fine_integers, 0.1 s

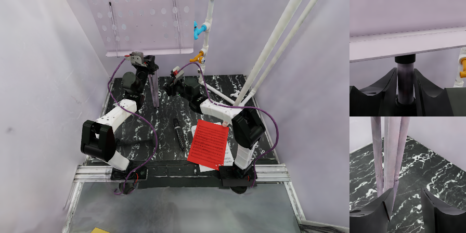R 437 89 261, 66 75 -3, 75 -66 -2, 36. L 491 156 407, 87 -27 41, -31 -95 4, 19. Camera -121 27 853, 51 2 -86, 0 -100 -2
43737,8869,26135,-17477,-7680,-16895,3644,49081,15574,40654,15570,-2049,23867,1899

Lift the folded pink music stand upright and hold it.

43916,9205,26018,-17453,-7782,-17049,3652,48001,15546,43465,13780,-2138,24638,0
